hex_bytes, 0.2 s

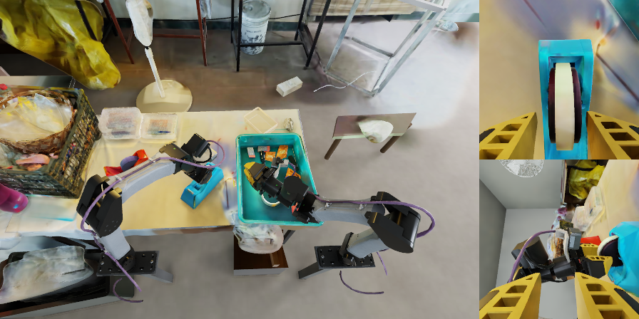R 43 765 408, -77 2 64, 2 100 -1, 27. L -134 884 448, 19 95 25, 80 0 -60, 42. Camera 987, 2 87 50, 100 -2 0

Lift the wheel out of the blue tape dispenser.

800800800800800800B3B8058028038008008008D3
